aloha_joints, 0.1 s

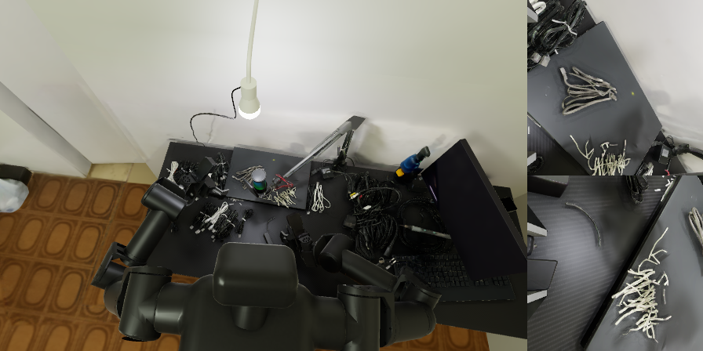R joints -15 -53 60 -120 -64 34 -38, 315 -115 41, 51 29 -81, 50 -87 0, 52. L joints -8 36 -15 -119 15 60 -30, 463 173 156, 50 -50 -71, -71 -71 0, 107. Camera 4 -14 1261, 41 2 -91, 9 -100 2
[-0.142, 0.636, -0.269, -2.077, 0.267, 1.050, -0.531, 1.00, -0.257, -0.918, 1.046, -2.098, -1.124, 0.595, -0.655, 0.48]

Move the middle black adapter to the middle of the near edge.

[-0.142, 0.636, -0.269, -2.077, 0.267, 1.050, -0.531, 1.00, -0.249, -0.897, 1.062, -2.053, -1.090, 0.570, -0.626, 0.10]
